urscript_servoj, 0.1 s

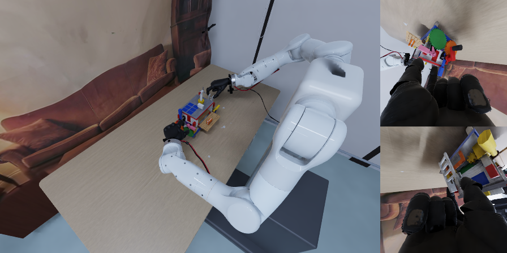R joints -25 -27 -19 -86 -1 -11 -29, 491 -209 128, 0 85 -53, -100 -1 -1, 29, tips 7 -129 190, 6 -167 192, -6 -136 119, 4 -135 105, 26 -135 103. L joints 87 -59 -84 -85 36 -46 -15, 440 147 168, -24 -89 -39, 93 -33 17, 33, tips 13 132 193, 17 175 190, -2 143 106, 14 142 90, 40 133 86. Camera 75 610 843, 39 -54 -75, -81 -59 0
servoj([-0.4328, -0.4680, -0.3267, -1.5050, -0.0118, -0.1881, -0.5018]) # right
rq_move(172) # right
set_thumb([0.007, -0.129, 0.190]) # right
set_index([0.006, -0.167, 0.192]) # right
set_middle([-0.006, -0.136, 0.119]) # right
set_ring([0.004, -0.135, 0.105]) # right
set_little([0.026, -0.135, 0.103]) # right
servoj([1.5212, -1.0222, -1.4703, -1.4905, 0.6287, -0.7965, -0.2543]) # left
rq_move(166) # left
set_thumb([0.013, 0.132, 0.193]) # left
set_index([0.017, 0.175, 0.190]) # left
set_middle([-0.002, 0.143, 0.106]) # left
set_ring([0.014, 0.142, 0.090]) # left
set_little([0.040, 0.133, 0.086]) # left

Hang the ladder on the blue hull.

servoj([-0.4447, -0.4734, -0.3212, -1.5118, 0.0157, -0.1778, -0.5053]) # right
rq_move(255) # right
servoj([1.5219, -1.0170, -1.4633, -1.4911, 0.6291, -0.7919, -0.2444]) # left
rq_move(158) # left
set_thumb([0.014, 0.132, 0.192]) # left
set_index([0.017, 0.174, 0.190]) # left
set_little([0.039, 0.133, 0.086]) # left
